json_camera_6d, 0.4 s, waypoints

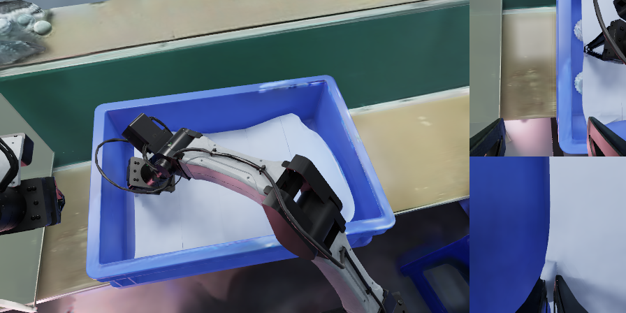R -225 73 782, -58 40 71, 81 19 55, 9. L -308 73 525, -8 7 99, 98 -16 9, 63. Camera 788, 0 -51 -86
{"right": {"position": [-0.225, 0.073, 0.782], "rotation": [-0.087, -0.896, 0.436, 0.812, 0.190, 0.552], "gripper": 0.009}, "left": {"position": [-0.308, 0.073, 0.525], "rotation": [-0.168, -0.984, 0.051, 0.982, -0.163, 0.093], "gripper": 0.063}}

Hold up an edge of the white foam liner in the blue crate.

{"right": {"position": [-0.189, 0.021, 0.714], "rotation": [-0.071, -0.895, 0.439, 0.670, 0.284, 0.686], "gripper": 0.000}, "left": {"position": [-0.302, 0.061, 0.532], "rotation": [-0.189, -0.981, 0.037, 0.976, -0.184, 0.115], "gripper": 0.062}}
